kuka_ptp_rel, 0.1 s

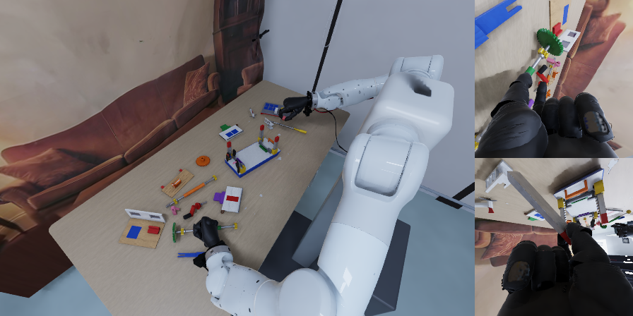R joints -107 -22 73 -102 -37 -19 -24, 398 -240 158, 2 79 -61, -96 -15 -23, 11, tips 14 -138 184, 9 -158 186, -6 -136 119, 4 -135 105, 26 -135 103. L joints 103 -20 -56 -76 89 28 48, 386 423 61, 51 -1 -86, 63 -67 38, 26, tips 16 135 191, 19 172 188, -2 143 106, 14 142 90, 39 133 86. Camera 75 610 843, 39 -54 -75, -81 -59 0

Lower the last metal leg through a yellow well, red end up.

R: PTP_REL {A1 0.56, A2 -1.98, A3 -0.54, A4 -1.65, A5 1.23, A6 1.74, A7 1.25}
R: GRIP(0.0)
L: GRIP(28.2)
